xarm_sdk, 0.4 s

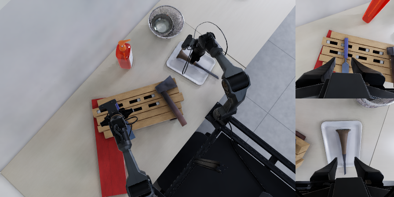R 311 -457 129, 5 -3 -100, 11 -99 4, 51. L 415 79 195, 34 -15 -93, -40 -92 1, 47. Camera 201 88 1340, 13 -15 -98, -76 -65 0
right.set_servo_cartesian([310.7, -457.4, 128.8, 177.7, -2.7, 6.3])
right.set_gripper_position(437)
left.set_servo_cartesian([415.1, 78.7, 195.0, 179.6, -22.1, -23.1])
left.set_gripper_position(397)

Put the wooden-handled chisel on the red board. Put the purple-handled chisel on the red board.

right.set_servo_cartesian([310.9, -457.5, 129.0, 177.7, -2.6, 6.4])
right.set_gripper_position(431)
left.set_servo_cartesian([414.7, 72.0, 191.0, 179.2, -21.5, -23.2])
left.set_gripper_position(386)
